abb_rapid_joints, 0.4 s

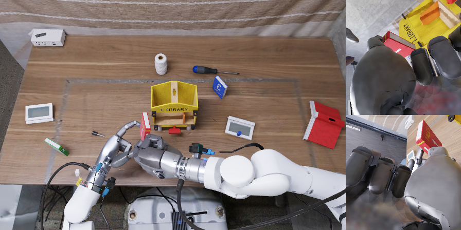R joints -21 -53 -44 -156 -89 39 23, 369 89 309, 83 24 -51, 15 -96 -21, 36, tips -37 -143 234, -33 -184 234, -14 -149 134, 6 -152 126, 27 -156 120. L joints 90 2 -11 -121 -1 -11 -30, 407 120 227, 23 -97 4, 94 21 -27, 66, tips -50 131 235, -52 208 234, -9 137 133, 10 139 129, 36 142 125. Camera 108 25 1037, 43 -1 -90, -1 -100 0
T_ROB_R: MoveAbsJ [-21.2,-53.5,-43.8,-155.6,-89.5,38.5,22.7], vmax, fine, tool0;
T_ROB_R: g_MoveTo 35.8;
T_ROB_R: Set_thumb [-36.7,-142.6,233.9];
T_ROB_R: Set_index [-33.4,-183.8,233.9];
T_ROB_R: Set_middle [-14.3,-149.0,134.5];
T_ROB_R: Set_ring [6.0,-151.6,125.5];
T_ROB_R: Set_little [26.7,-155.6,120.2];
T_ROB_L: MoveAbsJ [89.8,2.1,-10.6,-121.2,-0.8,-10.9,-30.4], vmax, fine, tool0;
T_ROB_L: g_MoveTo 65.9;
T_ROB_L: Set_thumb [-49.7,130.6,235.3];
T_ROB_L: Set_index [-52.2,207.6,234.5];
T_ROB_L: Set_middle [-9.1,137.4,132.6];
T_ROB_L: Set_ring [10.2,139.4,129.0];
T_ROB_L: Set_little [36.1,142.0,125.4];

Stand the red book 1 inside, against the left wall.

T_ROB_R: MoveAbsJ [-21.9,-52.4,-44.7,-152.5,-93.6,38.2,19.1], vmax, fine, tool0;
T_ROB_R: g_MoveTo 38.7;
T_ROB_R: Set_thumb [-36.6,-142.8,233.8];
T_ROB_R: Set_index [-33.3,-183.6,233.9];
T_ROB_L: MoveAbsJ [89.8,2.1,-10.5,-121.3,-0.8,-11.0,-30.4], vmax, fine, tool0;
T_ROB_L: g_MoveTo 22.5;
T_ROB_L: Set_thumb [-49.8,130.5,235.3];
T_ROB_L: Set_index [-52.2,207.5,234.5];
T_ROB_L: Set_middle [-9.1,137.5,132.5];
T_ROB_L: Set_little [36.1,142.1,125.4];
